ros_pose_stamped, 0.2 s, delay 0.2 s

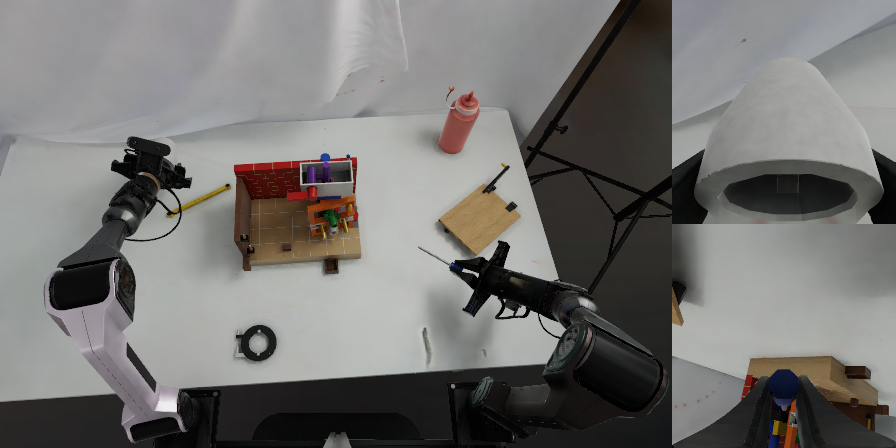R 274 -277 95, 51 57 -64, -82 54 -18, 14. L 545 399 124, 79 14 -60, -10 -93 -35, 77. Camera -7 -10 940, 42 0 -91, -3 -100 -1
right_pose: {position: {x: 0.2743, y: -0.2770, z: 0.0950}, orientation: {x: -0.463, y: 0.779, z: 0.125, w: 0.403}}
right_gripper: {position: 0.0142}
left_pose: {position: {x: 0.5453, y: 0.3988, z: 0.1244}, orientation: {x: -0.886, y: 0.122, z: -0.426, w: 0.136}}
left_gripper: {position: 0.0773}

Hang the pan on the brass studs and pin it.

right_pose: {position: {x: 0.3148, y: -0.2396, z: 0.1258}, orientation: {x: -0.533, y: 0.702, z: 0.142, w: 0.450}}
right_gripper: {position: 0.0000}
left_pose: {position: {x: 0.5124, y: 0.3736, z: 0.1291}, orientation: {x: -0.886, y: 0.215, z: -0.361, w: 0.193}}
left_gripper: {position: 0.0367}
